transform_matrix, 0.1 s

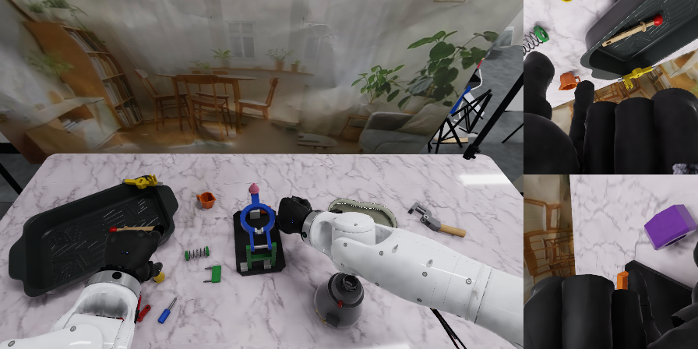R 522 -112 70, 40 -31 -86, -63 -78 -1, 56, tips -33 -114 189, -17 -190 203, -24 -135 99, -2 -129 88, 10 -129 84. L 381 219 137, 30 -22 -93, 91 35 21, 31, tips -17 135 199, -3 170 190, -23 135 90, -9 132 79, 7 126 76. Camera 96 -11 705, 68 0 -73, 0 -100 1
right matrix: 0.669 -0.628 0.399 0.522 -0.544 -0.779 -0.312 -0.112 0.506 -0.008 -0.862 0.070; gripper: 0.056; thumb: -0.033 -0.114 0.189; index: -0.017 -0.190 0.203; middle: -0.024 -0.135 0.099; ring: -0.002 -0.129 0.088; little: 0.010 -0.129 0.084
left matrix: -0.279 0.911 0.303 0.381 0.908 0.353 -0.224 0.219 -0.311 0.213 -0.926 0.137; gripper: 0.031; thumb: -0.017 0.135 0.199; index: -0.003 0.170 0.190; middle: -0.023 0.135 0.090; ring: -0.009 0.132 0.079; little: 0.007 0.126 0.076

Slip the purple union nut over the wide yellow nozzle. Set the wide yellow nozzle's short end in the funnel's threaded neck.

right matrix: 0.669 -0.627 0.399 0.522 -0.544 -0.779 -0.312 -0.112 0.506 -0.008 -0.862 0.070; gripper: 0.058; thumb: -0.032 -0.115 0.189
left matrix: -0.339 0.901 0.271 0.381 0.855 0.416 -0.311 0.239 -0.393 0.126 -0.911 0.115; gripper: 0.034; index: -0.003 0.169 0.190
